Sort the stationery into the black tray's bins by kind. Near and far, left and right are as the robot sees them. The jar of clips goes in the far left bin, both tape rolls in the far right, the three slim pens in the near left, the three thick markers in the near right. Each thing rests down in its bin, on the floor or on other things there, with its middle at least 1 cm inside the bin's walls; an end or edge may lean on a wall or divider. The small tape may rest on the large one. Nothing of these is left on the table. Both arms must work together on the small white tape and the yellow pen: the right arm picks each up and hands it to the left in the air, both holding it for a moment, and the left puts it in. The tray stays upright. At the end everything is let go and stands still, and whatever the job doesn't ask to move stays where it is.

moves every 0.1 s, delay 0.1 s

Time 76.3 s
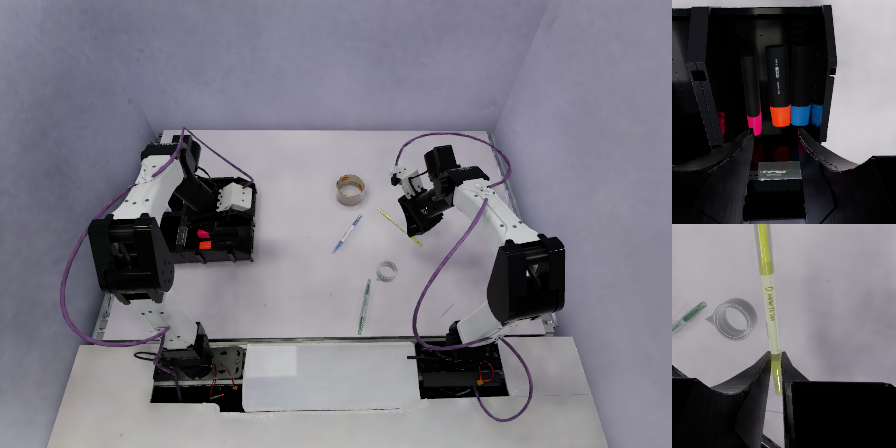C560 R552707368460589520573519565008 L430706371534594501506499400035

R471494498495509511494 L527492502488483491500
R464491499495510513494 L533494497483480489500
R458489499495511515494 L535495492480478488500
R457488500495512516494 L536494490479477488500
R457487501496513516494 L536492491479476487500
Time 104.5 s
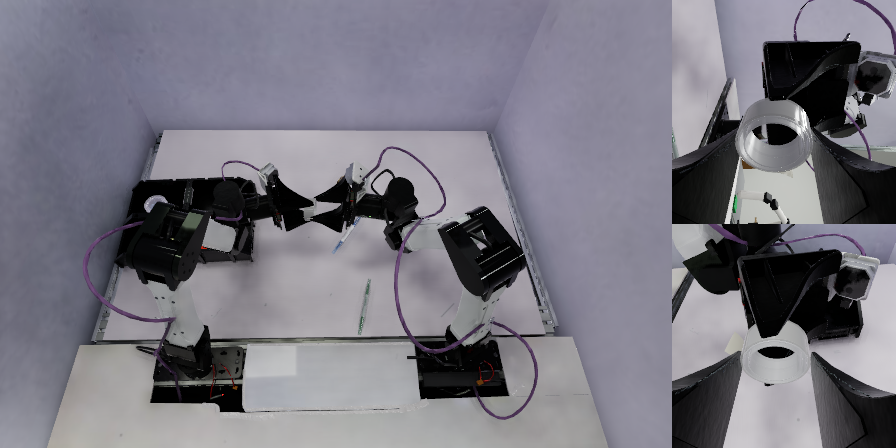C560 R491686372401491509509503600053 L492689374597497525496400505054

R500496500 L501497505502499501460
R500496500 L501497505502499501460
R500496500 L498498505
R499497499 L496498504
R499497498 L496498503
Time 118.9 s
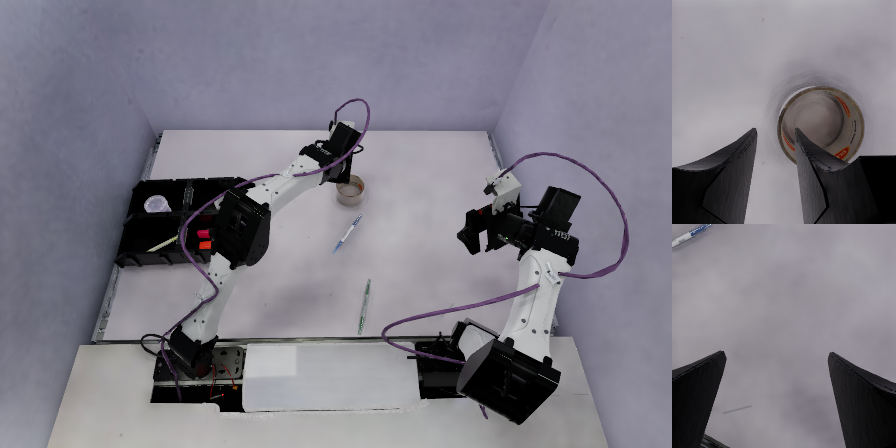C560 R584684359461558572589501546082 L507714420510573568599501485030

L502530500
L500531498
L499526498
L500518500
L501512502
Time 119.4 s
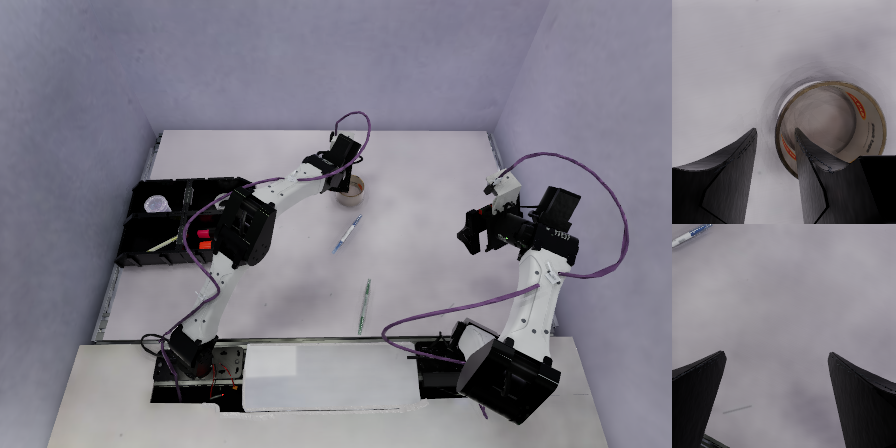C560 R584684359461558572589501546082 L506725419509574566599502485030

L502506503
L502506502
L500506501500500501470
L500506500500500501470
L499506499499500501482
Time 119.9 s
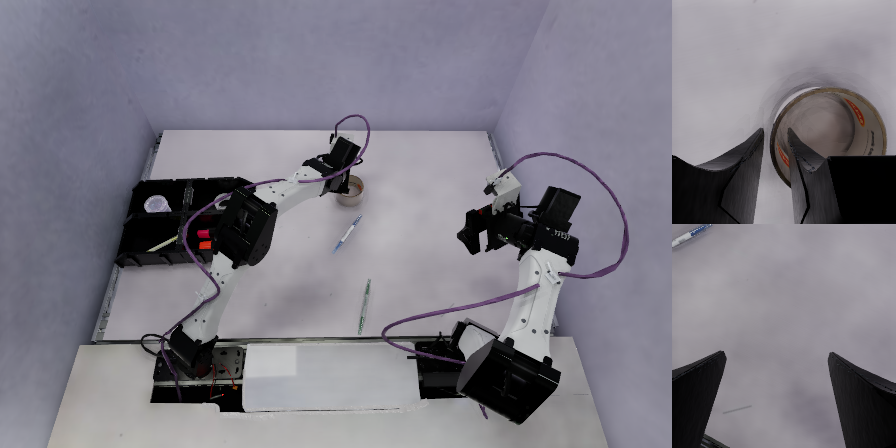C560 R584684359461558572589501546082 L507725420510573568599501485007

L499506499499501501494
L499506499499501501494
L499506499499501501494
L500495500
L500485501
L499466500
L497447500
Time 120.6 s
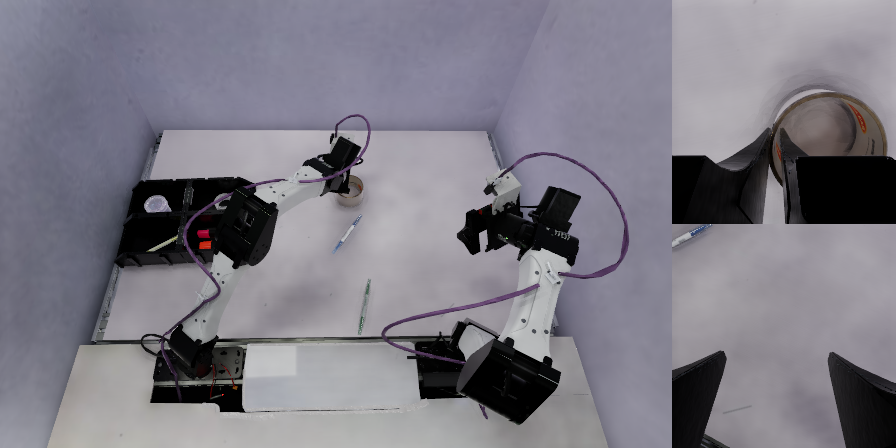C560 R584684359461558572589501546082 L507725420509573567599502485007

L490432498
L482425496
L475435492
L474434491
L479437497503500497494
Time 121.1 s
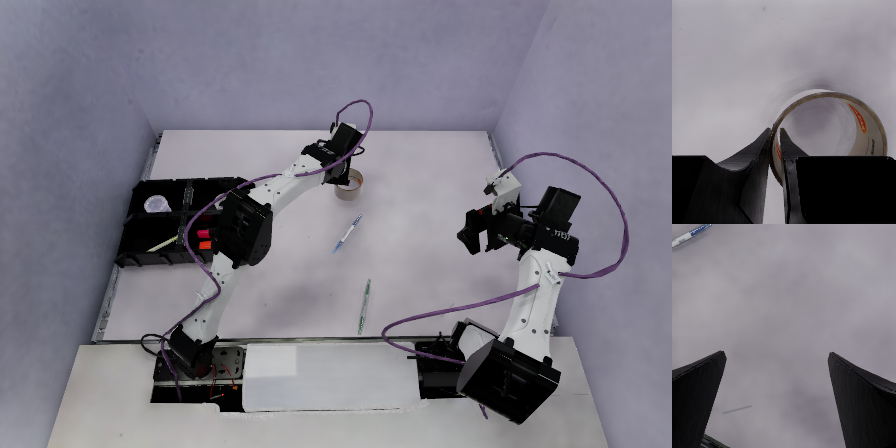C560 R584684359461558572589501546082 L505715418507576565599504484007

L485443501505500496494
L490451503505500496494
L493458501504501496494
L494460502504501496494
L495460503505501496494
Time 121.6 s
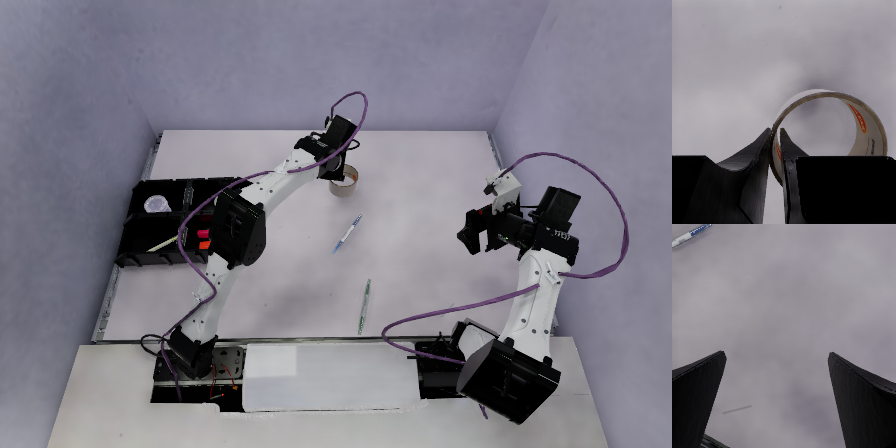C560 R584684359461558572589501546082 L502710417506577564599505485007

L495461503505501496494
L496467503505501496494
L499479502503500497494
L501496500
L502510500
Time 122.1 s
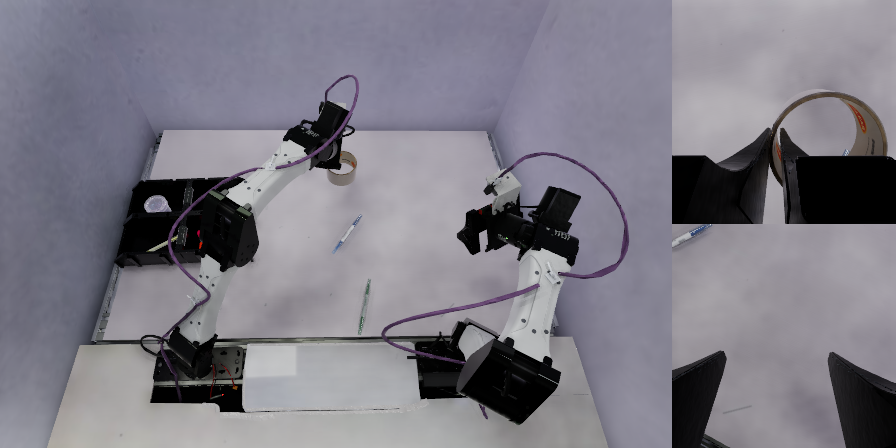C560 R584684359461558572589501546082 L501695419510572569599500485007

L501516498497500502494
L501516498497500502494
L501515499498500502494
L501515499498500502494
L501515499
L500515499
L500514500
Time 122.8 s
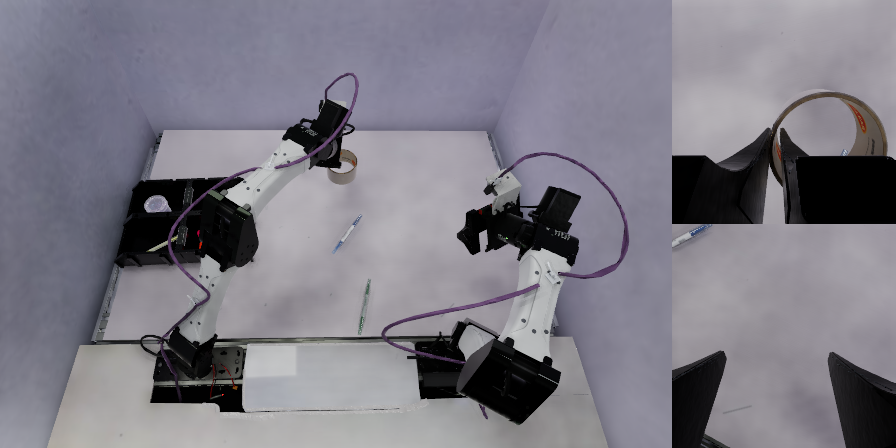C560 R584684359461558572589501546082 L500697419510573568599501485007

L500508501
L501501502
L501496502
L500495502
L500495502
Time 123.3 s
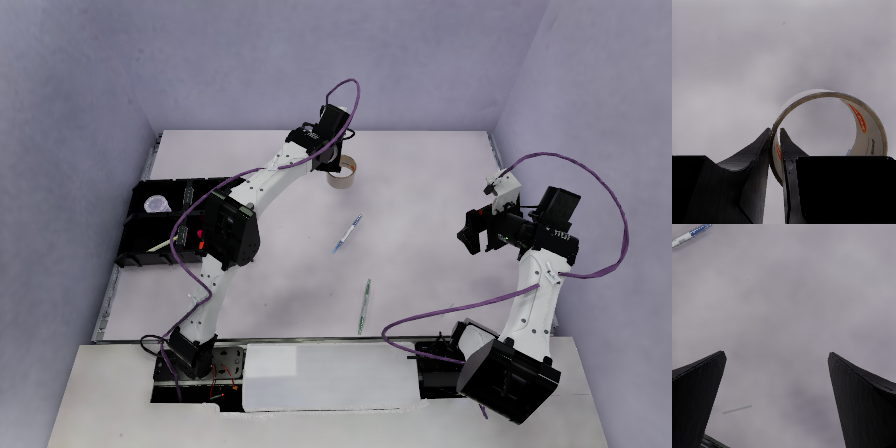C560 R584684359461558572589501546082 L500700418509574567599502484007

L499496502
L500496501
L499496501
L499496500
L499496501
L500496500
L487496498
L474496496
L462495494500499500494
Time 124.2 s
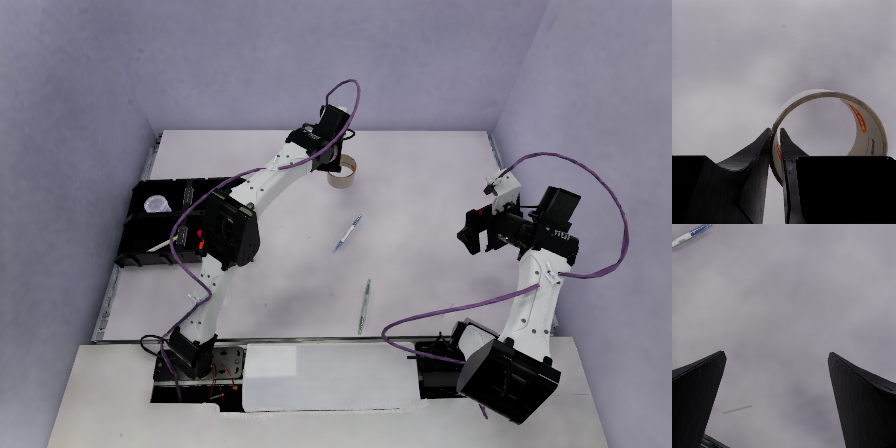C560 R584684359461558572589501546082 L499704417508575566599503485007

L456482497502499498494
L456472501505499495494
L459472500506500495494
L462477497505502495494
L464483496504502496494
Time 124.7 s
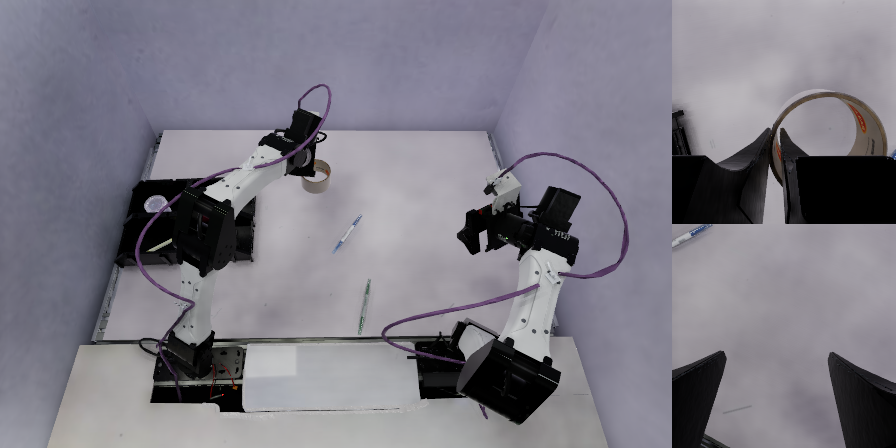C560 R584684359461558572589501546082 L479702415503575566599504490007

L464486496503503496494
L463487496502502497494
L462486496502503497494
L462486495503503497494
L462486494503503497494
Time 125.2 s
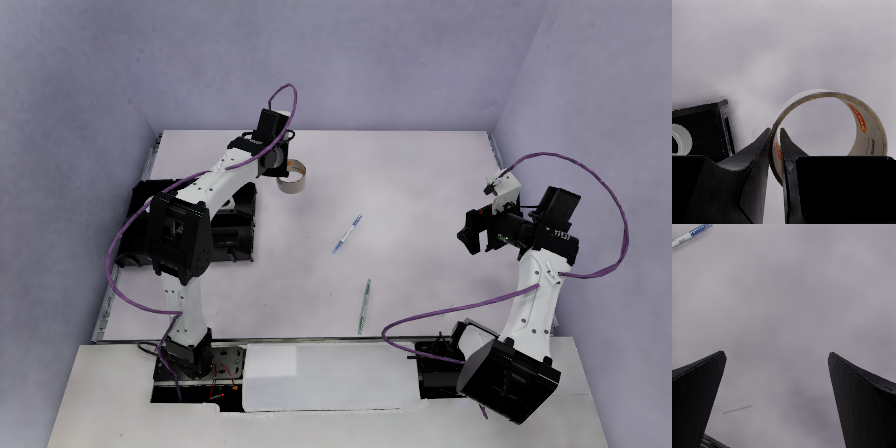C560 R584684359461558572589501546082 L462701414502575566600504492007

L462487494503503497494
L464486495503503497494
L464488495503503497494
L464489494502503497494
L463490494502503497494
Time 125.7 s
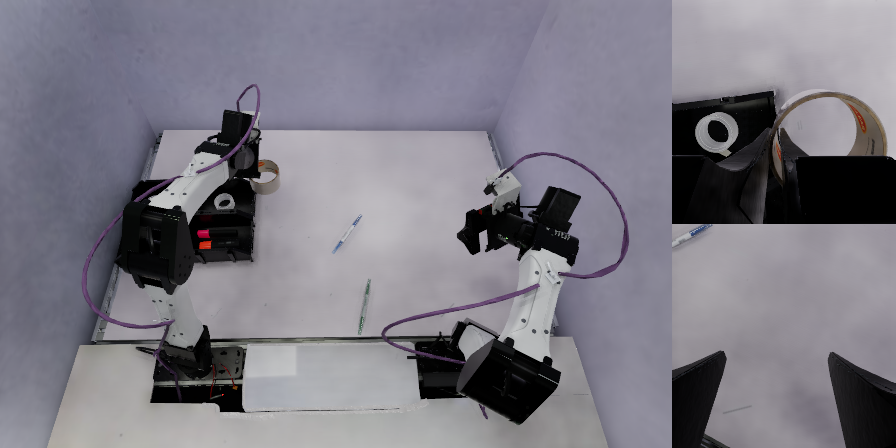C560 R584684359461558572589501546082 L444700411500575566600504495007

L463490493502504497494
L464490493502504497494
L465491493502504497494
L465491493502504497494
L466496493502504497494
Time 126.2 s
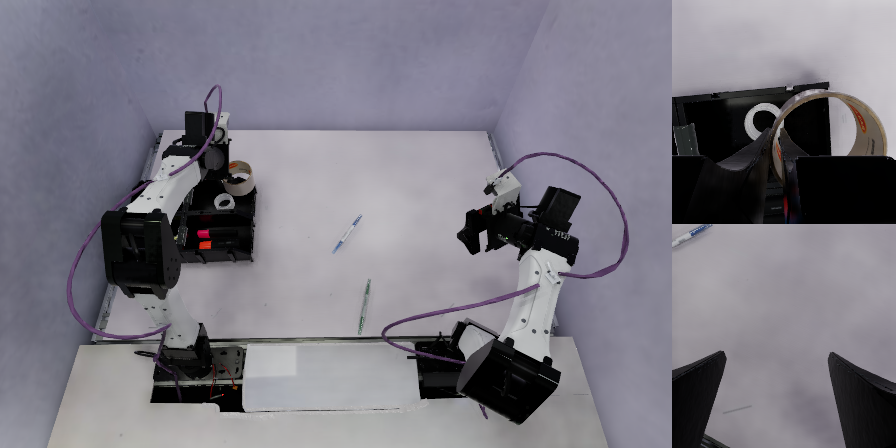C560 R584684359461558572589501546082 L427699409499575566600503498007

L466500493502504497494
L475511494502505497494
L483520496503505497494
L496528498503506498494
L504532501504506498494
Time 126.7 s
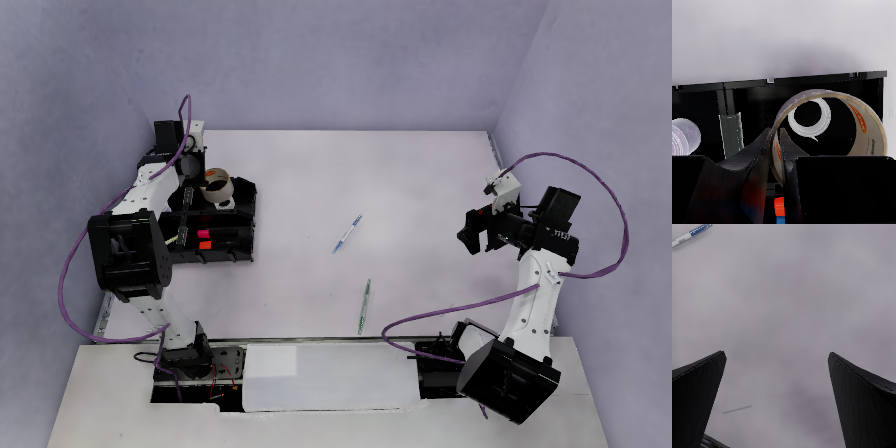C560 R584684359461558572589501546082 L414707406498576565600503500007

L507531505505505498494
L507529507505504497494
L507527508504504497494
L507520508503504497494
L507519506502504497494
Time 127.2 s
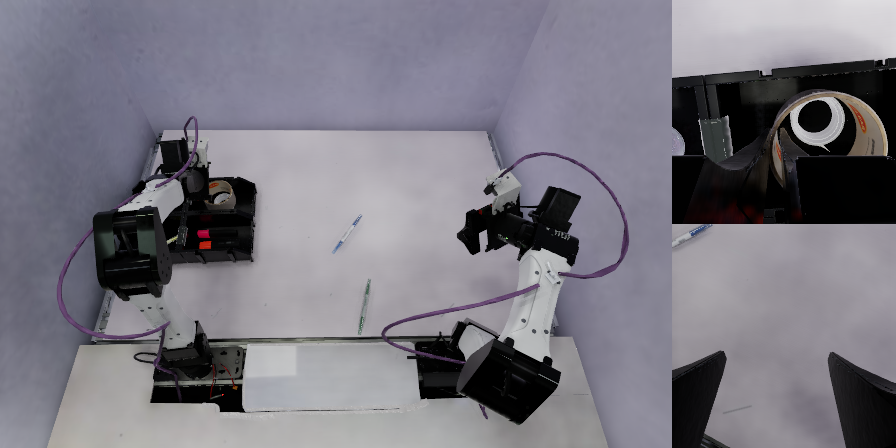C560 R584684359461558572589501546082 L414717405499574567600503498007

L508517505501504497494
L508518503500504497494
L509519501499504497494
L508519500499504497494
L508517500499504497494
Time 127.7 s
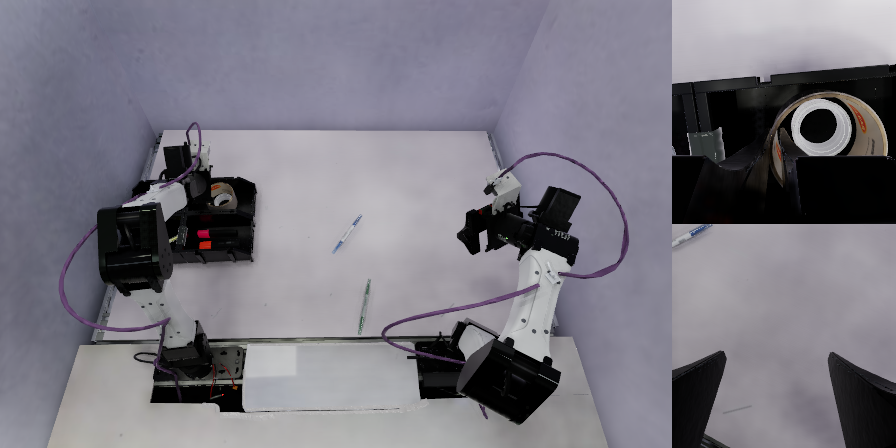C560 R584684359461558572589501546082 L414721406498573568600503499007

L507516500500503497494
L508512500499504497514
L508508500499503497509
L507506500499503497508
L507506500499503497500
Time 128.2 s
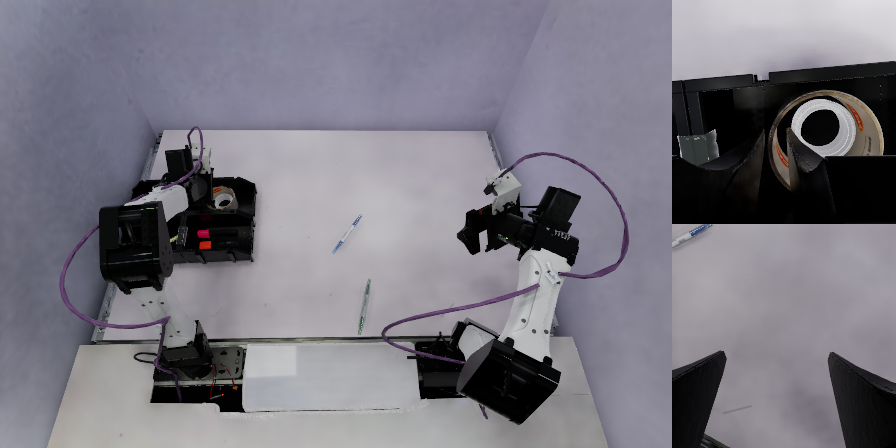C560 R584684359461558572589501546082 L414723406498573568600504499016

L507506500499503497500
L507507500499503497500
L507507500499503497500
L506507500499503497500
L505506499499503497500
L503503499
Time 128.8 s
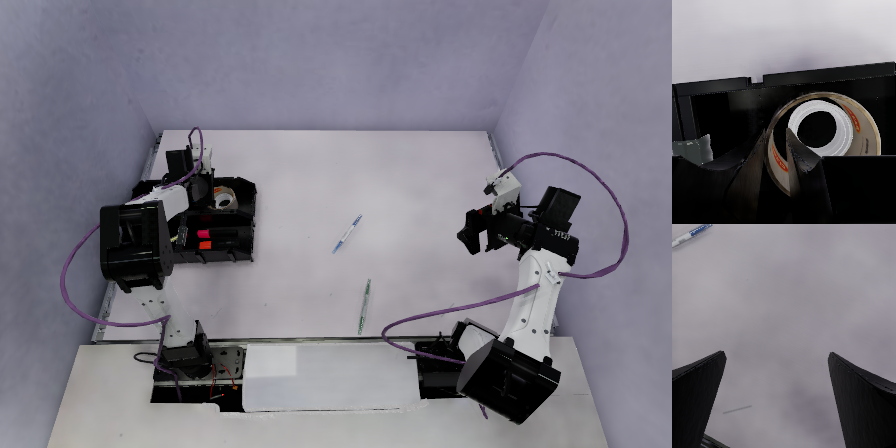C560 R584684359461558572589502546082 L415724407501573568600501497016

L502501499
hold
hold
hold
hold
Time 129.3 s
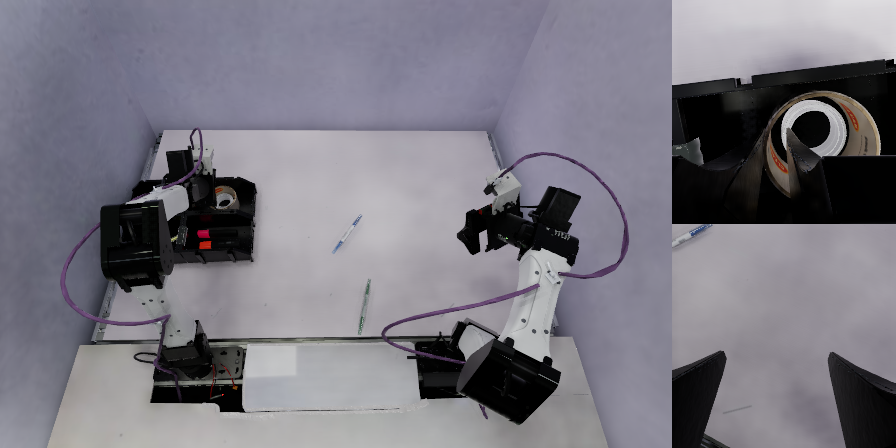C560 R584684359461558572589502546082 L416724407504573568600500495016

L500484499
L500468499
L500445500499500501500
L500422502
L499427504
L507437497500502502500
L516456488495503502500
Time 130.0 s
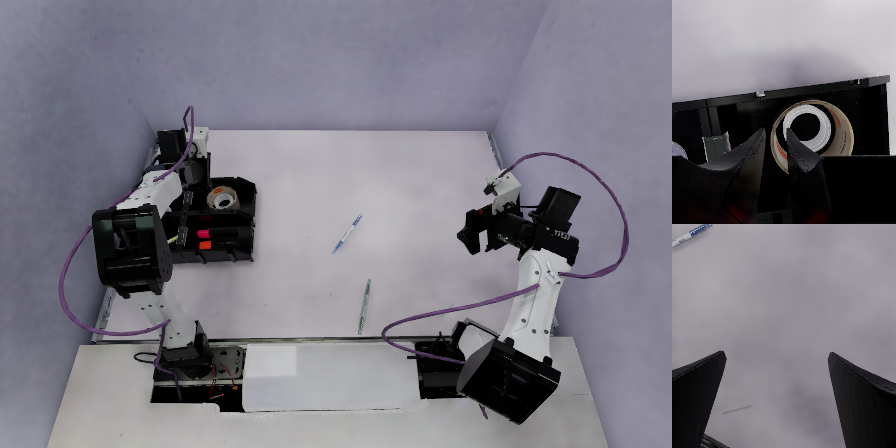C560 R584684359461558572589502546082 L416706409503572570600501494016

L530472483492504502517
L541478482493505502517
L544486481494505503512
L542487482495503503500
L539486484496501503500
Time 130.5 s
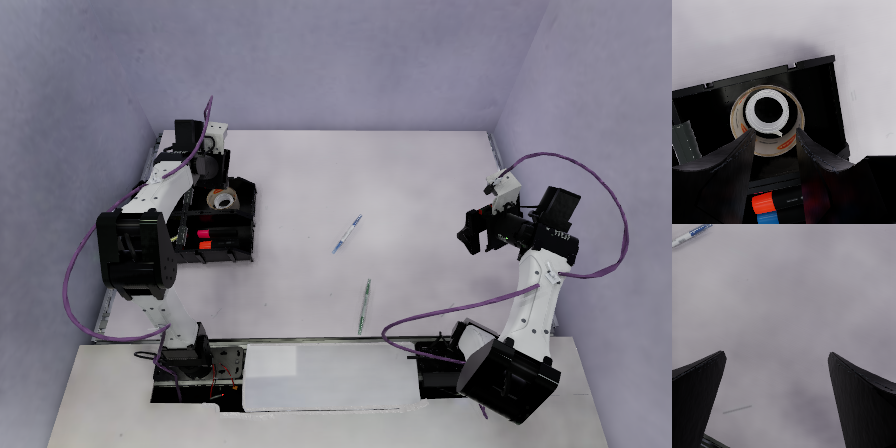C560 R584684359461558572589502546082 L432705404510579560598501482032

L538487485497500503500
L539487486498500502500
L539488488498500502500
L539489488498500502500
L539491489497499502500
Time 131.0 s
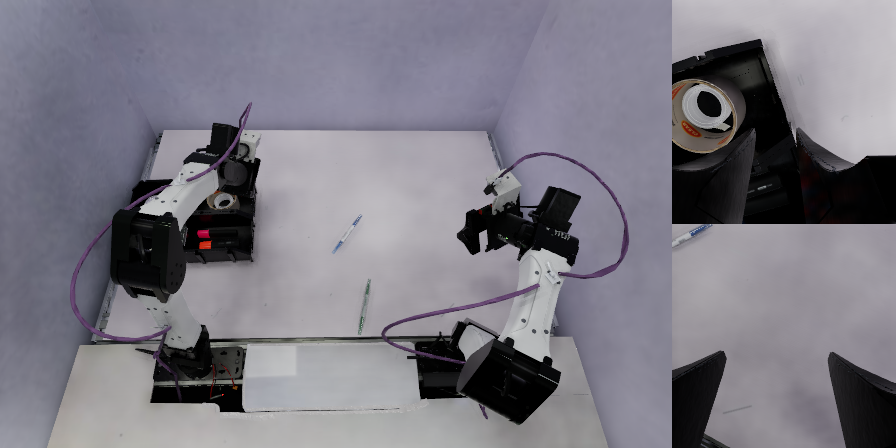C560 R584684359461558572589502546082 L448707399513583555597501475032

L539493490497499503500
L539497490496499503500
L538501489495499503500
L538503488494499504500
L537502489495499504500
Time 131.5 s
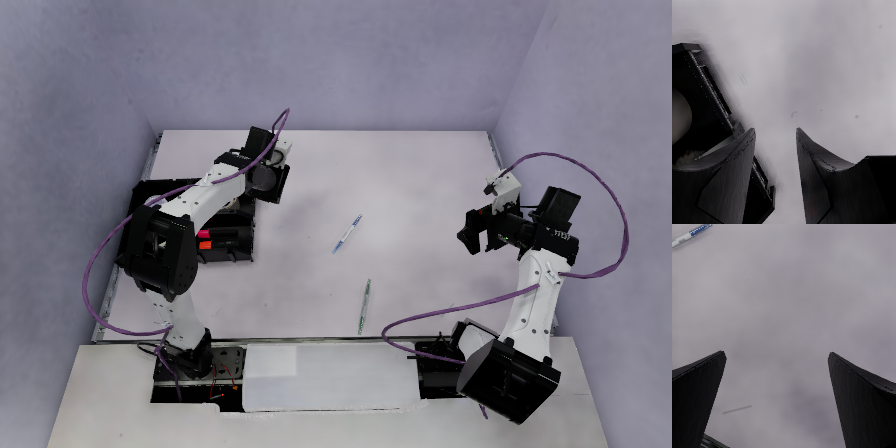C560 R584684359461558572589502546082 L467709394516586549594501467032

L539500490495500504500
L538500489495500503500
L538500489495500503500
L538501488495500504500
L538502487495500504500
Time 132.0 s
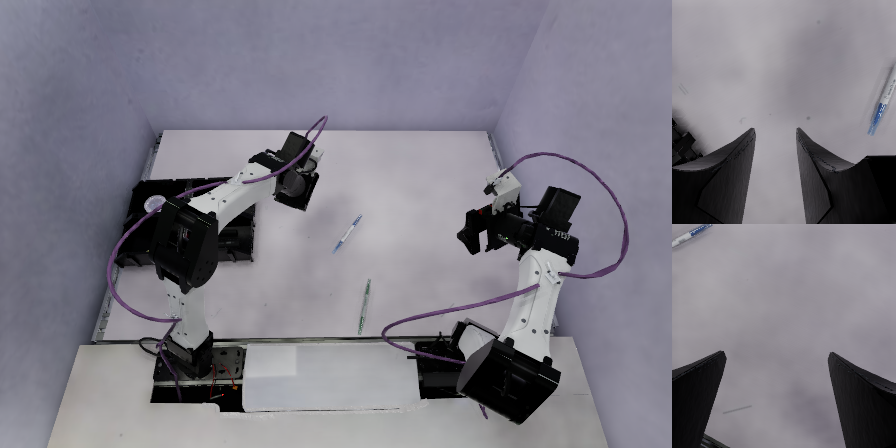C560 R584684359461558572589502546082 L485712391518589542592501460032

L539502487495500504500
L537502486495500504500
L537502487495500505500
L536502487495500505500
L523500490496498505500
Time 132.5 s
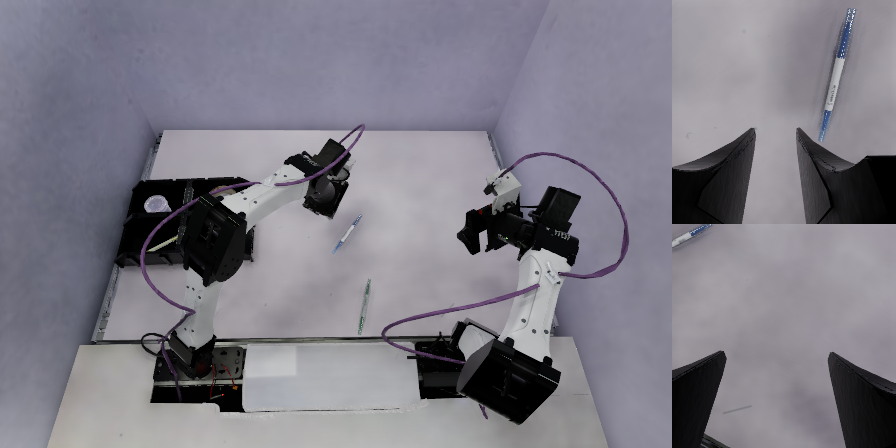C560 R584684359461558572589502546082 L503715387519592535588500453032

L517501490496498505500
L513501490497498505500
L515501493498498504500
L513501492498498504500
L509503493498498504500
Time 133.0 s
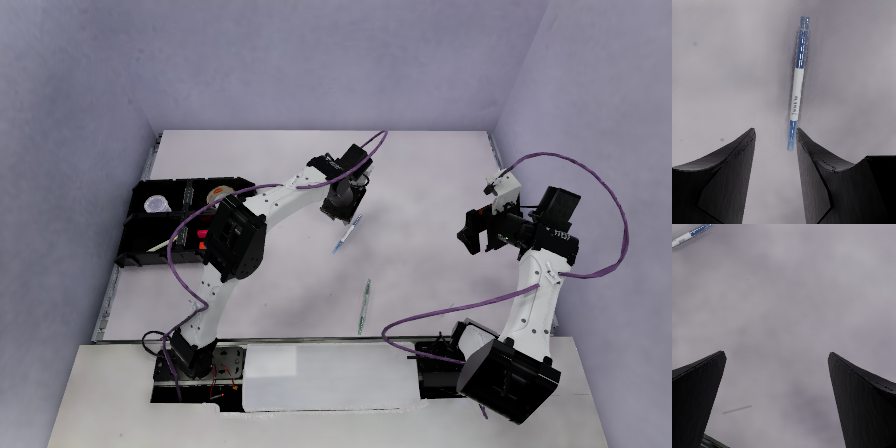C560 R584684359461558572589502546082 L511718384518593531587499451032

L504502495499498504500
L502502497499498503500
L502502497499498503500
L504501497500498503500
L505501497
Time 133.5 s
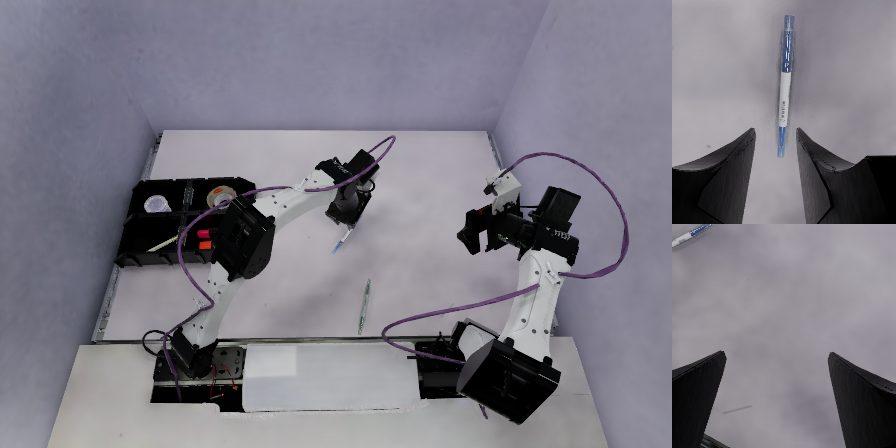C560 R584684359461558572589502546082 L513722383517594529587500450032

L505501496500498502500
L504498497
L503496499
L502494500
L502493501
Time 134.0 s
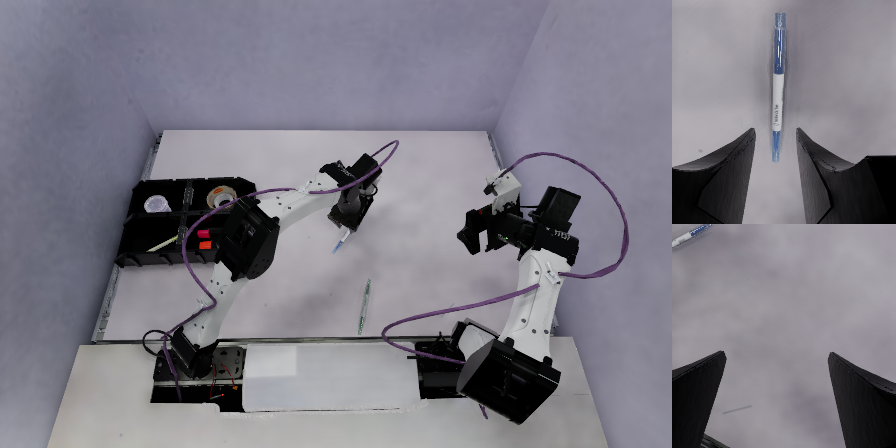C560 R584684359461558572589502546082 L514724382516595527586500449032

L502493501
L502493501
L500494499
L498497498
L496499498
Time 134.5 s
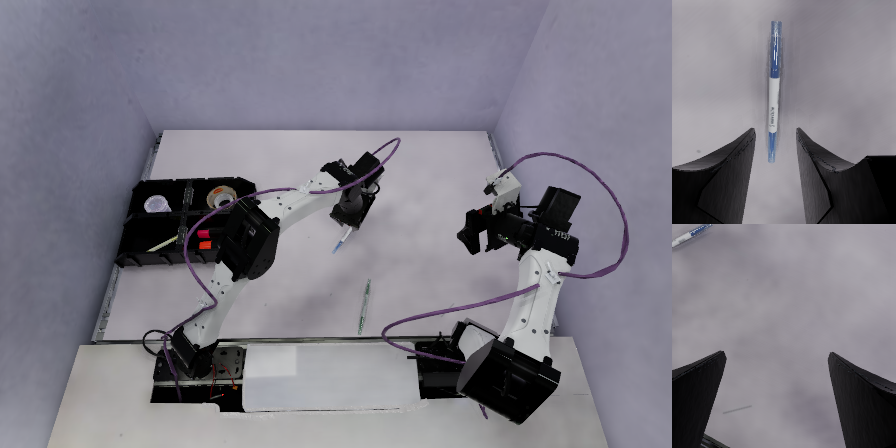C560 R584684359461558572589502546082 L516723382516594529587500451032

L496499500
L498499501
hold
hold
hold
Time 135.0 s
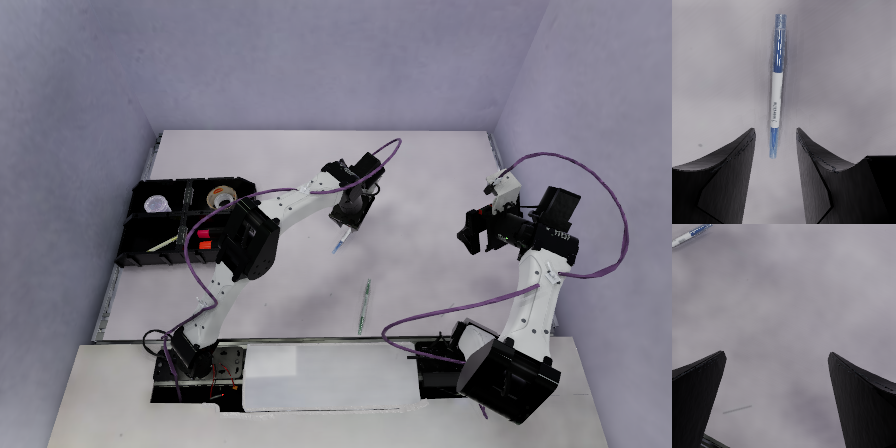C560 R584684359461558572589502546082 L515722382514595529588501452032

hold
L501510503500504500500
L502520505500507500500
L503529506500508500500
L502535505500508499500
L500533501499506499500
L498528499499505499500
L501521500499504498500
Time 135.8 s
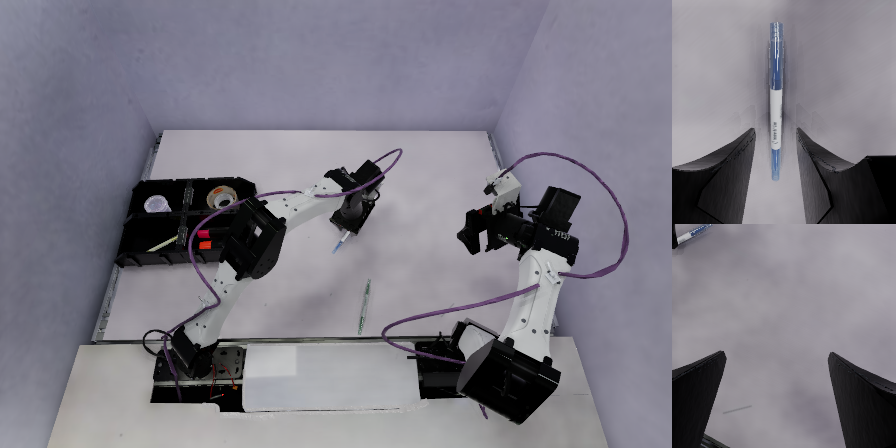C560 R584684359461558572589502546082 L515730383514595528585503447032

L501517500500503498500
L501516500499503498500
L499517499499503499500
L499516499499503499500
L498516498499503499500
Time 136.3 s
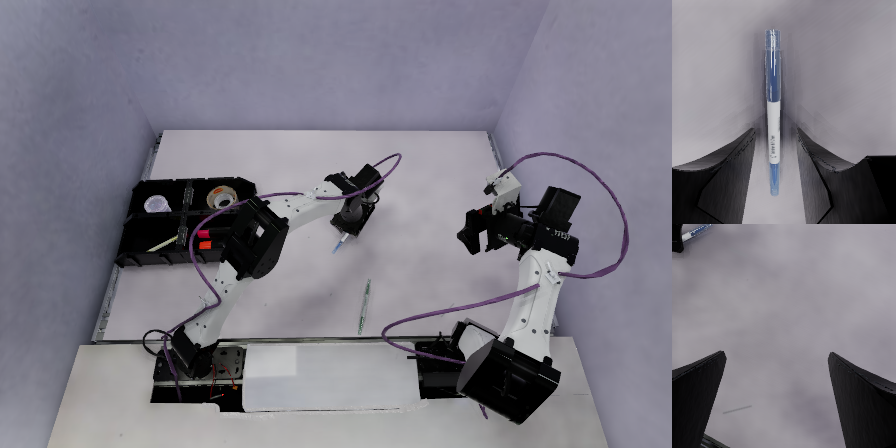C560 R584684359461558572589502546082 L516733383516594529585503447032

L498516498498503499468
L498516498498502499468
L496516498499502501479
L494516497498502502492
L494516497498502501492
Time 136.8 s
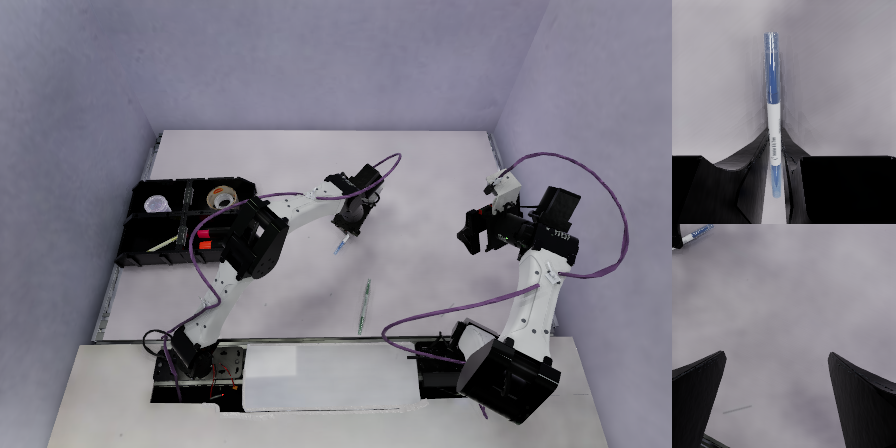C560 R584684359461558572589502546082 L517733383518594529584501446008

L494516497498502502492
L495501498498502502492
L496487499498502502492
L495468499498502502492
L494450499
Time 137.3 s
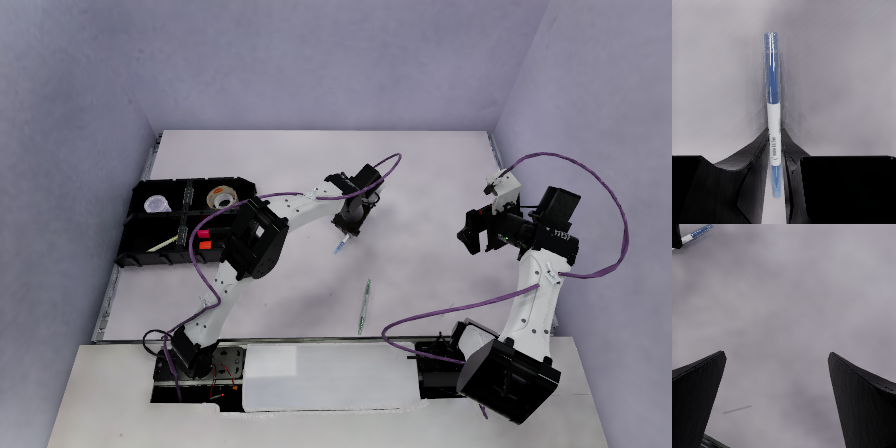C560 R584684359461558572589502546082 L517732383517595528584501446008

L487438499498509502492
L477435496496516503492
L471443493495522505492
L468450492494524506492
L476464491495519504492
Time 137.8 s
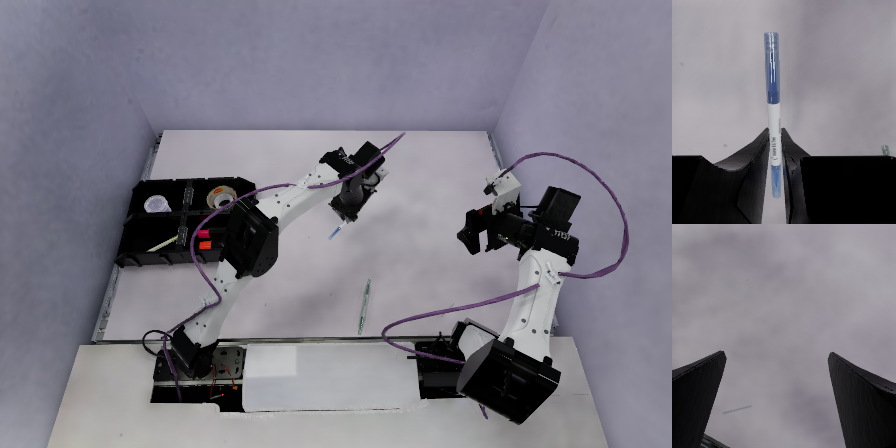C560 R584684359461558572589502546082 L513715385517596524575504434008

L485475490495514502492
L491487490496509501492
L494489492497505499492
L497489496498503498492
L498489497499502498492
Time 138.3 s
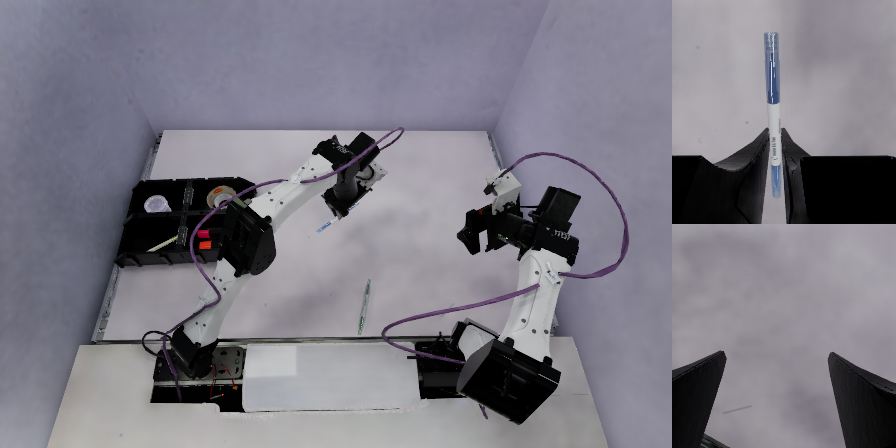C560 R584684359461558572589502546082 L509711383516597520568504427008

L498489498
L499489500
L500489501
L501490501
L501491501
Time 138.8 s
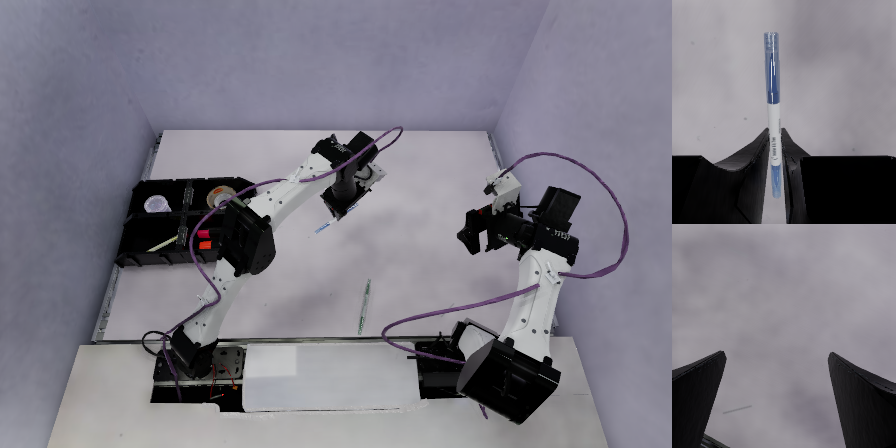C560 R584684359461558572589502546082 L509710382516597517567502426008

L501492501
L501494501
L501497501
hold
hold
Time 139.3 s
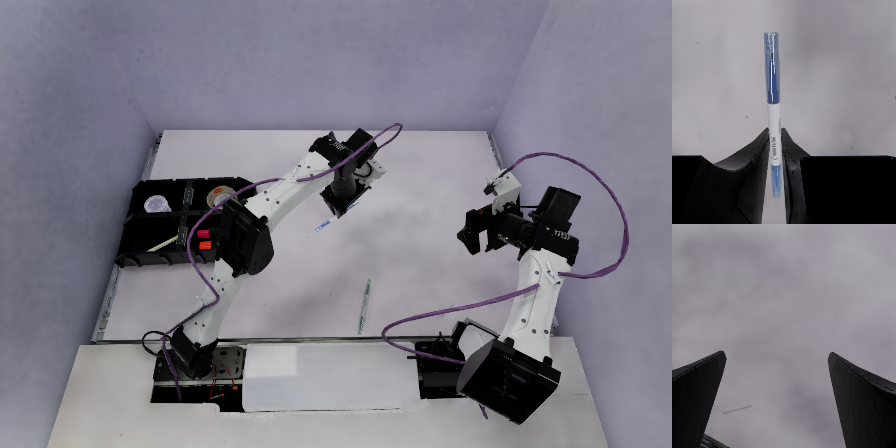C560 R584684359461558572589502546082 L509708382518597519567502426008

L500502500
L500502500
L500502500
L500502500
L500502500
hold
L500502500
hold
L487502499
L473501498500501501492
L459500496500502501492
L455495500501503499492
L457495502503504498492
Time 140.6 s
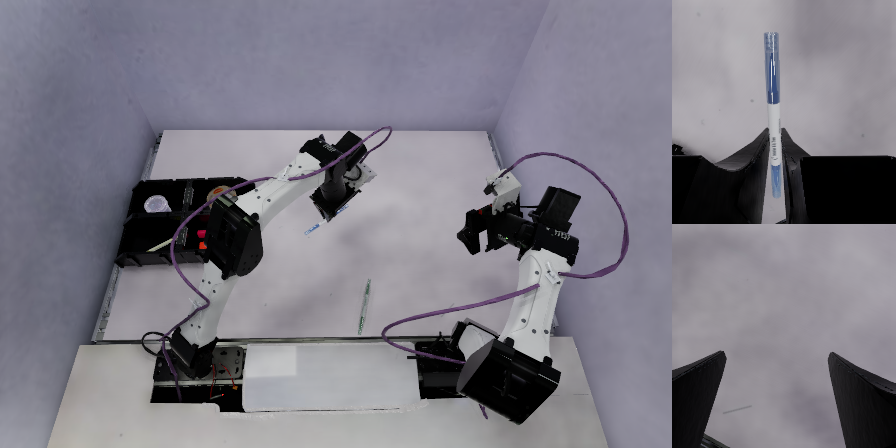C560 R584684359461558572589502546082 L498708380515598516568502426008

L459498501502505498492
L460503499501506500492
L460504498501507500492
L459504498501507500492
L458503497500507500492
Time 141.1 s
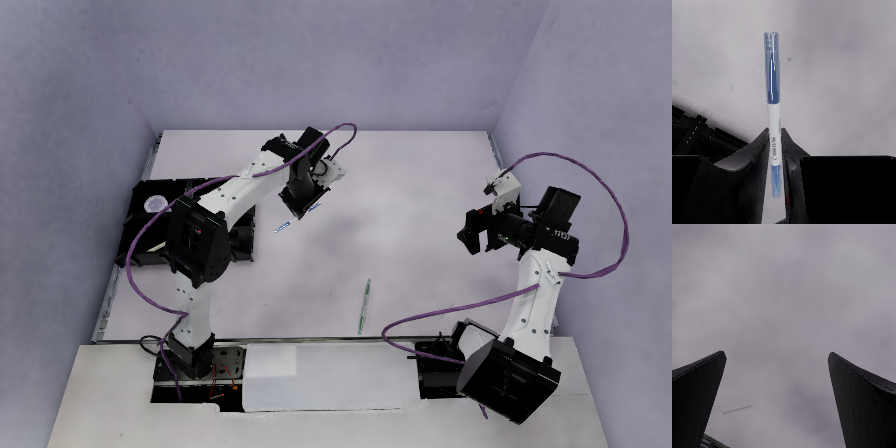C560 R584684359461558572589502546082 L480706379515597518566503425008

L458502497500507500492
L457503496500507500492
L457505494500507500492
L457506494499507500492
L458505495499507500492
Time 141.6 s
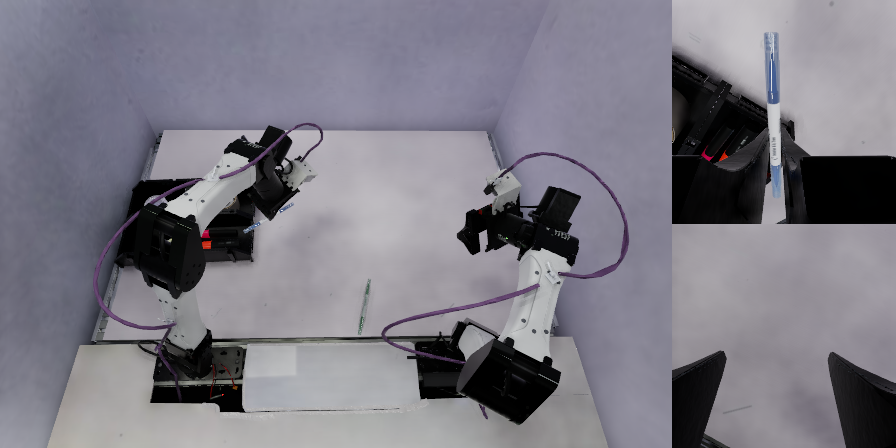C560 R584684359461558572589502546082 L461705378515597519564505423008

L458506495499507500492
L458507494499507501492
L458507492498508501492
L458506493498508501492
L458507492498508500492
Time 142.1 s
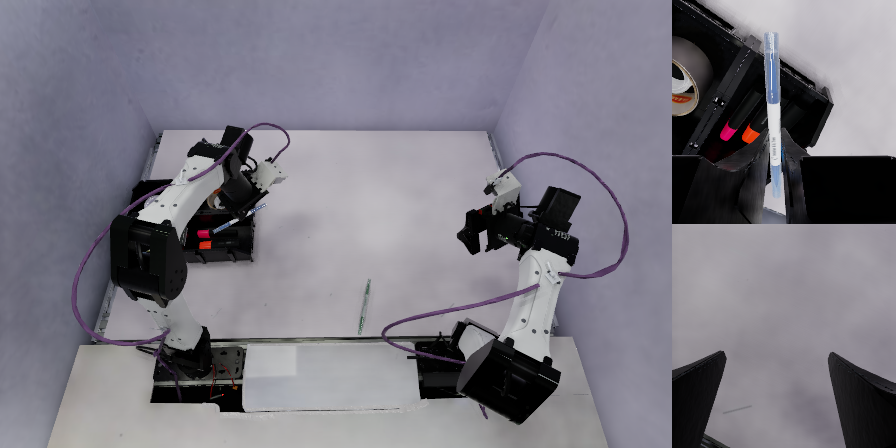C560 R584684359461558572589502546082 L443704378514597520562507422008

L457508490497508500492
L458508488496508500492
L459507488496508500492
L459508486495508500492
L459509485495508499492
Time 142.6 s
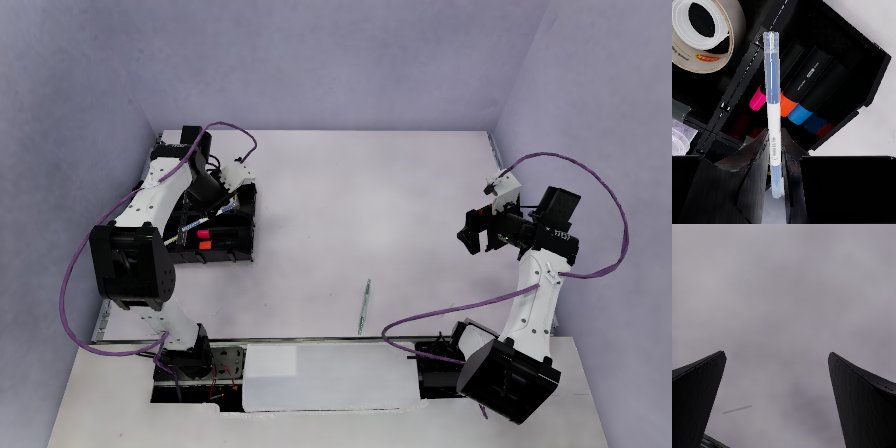C560 R584684359461558572589502546082 L426703377513597522560510420008

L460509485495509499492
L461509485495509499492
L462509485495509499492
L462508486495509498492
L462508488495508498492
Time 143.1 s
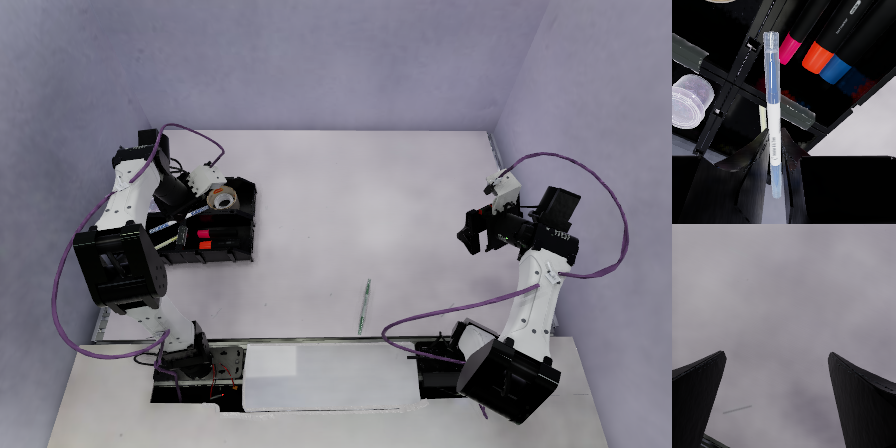C560 R584684359461558572589502546082 L406703374511597521557511418008

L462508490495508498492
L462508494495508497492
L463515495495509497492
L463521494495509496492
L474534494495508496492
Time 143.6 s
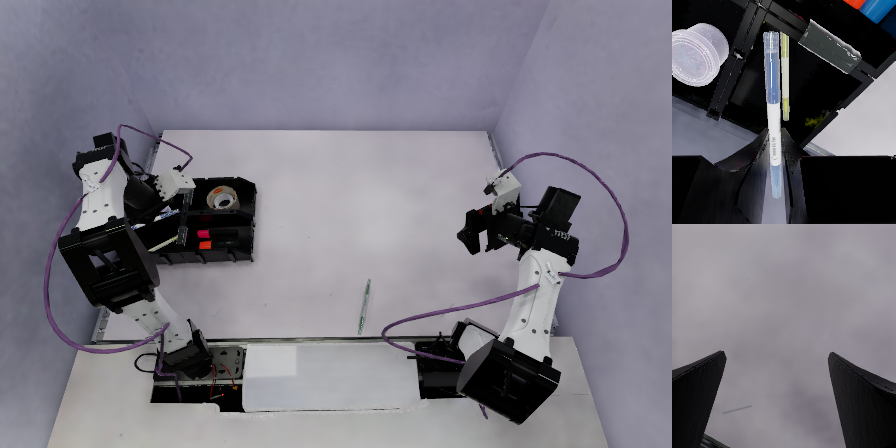C560 R584684359461558572589502546082 L388703371510597521553513416008

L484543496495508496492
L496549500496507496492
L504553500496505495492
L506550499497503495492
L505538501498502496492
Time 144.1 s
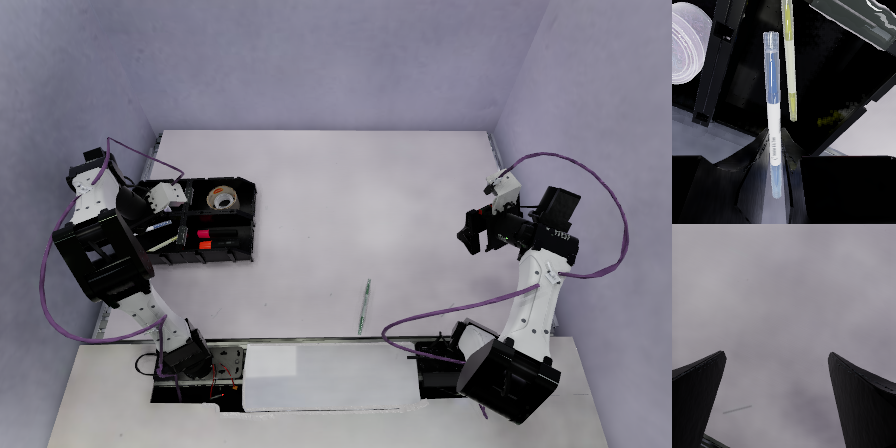C560 R584684359461558572589502546082 L383714370511598518549511414008

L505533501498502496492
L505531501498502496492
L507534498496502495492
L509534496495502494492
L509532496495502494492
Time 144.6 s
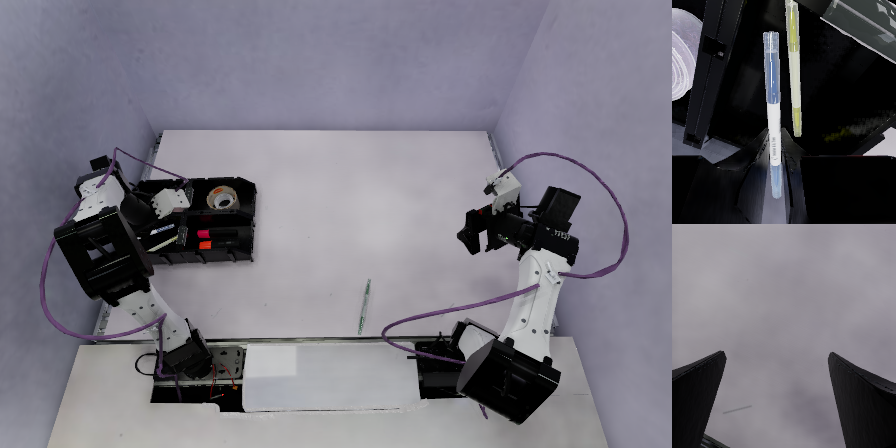C560 R584684359461558572589502546082 L382718371509597520549513414008

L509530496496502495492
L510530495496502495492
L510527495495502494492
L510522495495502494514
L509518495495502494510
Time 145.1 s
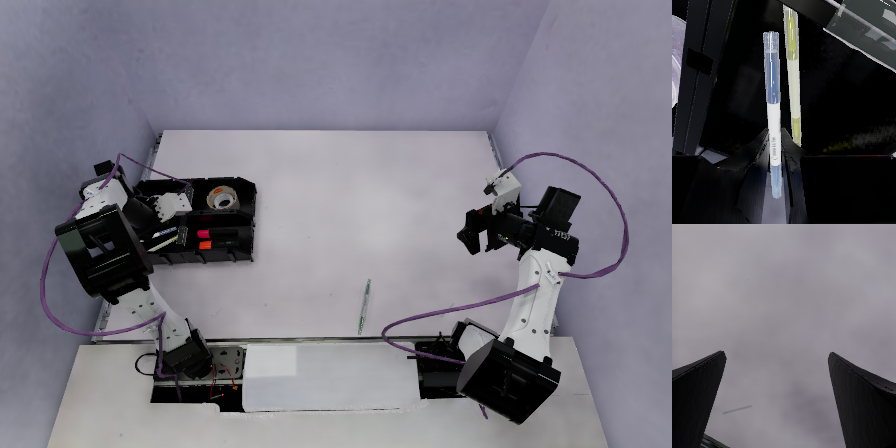C560 R584684359461558572589502546082 L382723371510598520549513414009

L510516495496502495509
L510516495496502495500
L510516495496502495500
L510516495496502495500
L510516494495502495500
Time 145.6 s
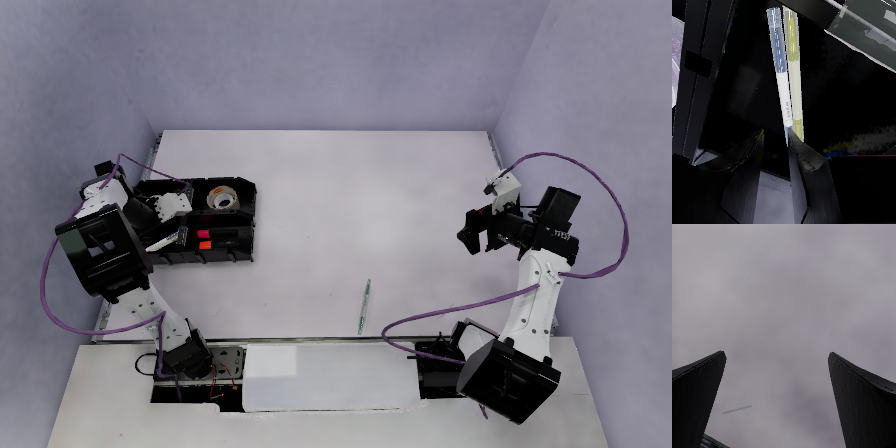C560 R584684359461558572589502546082 L382723371510597520549513414019

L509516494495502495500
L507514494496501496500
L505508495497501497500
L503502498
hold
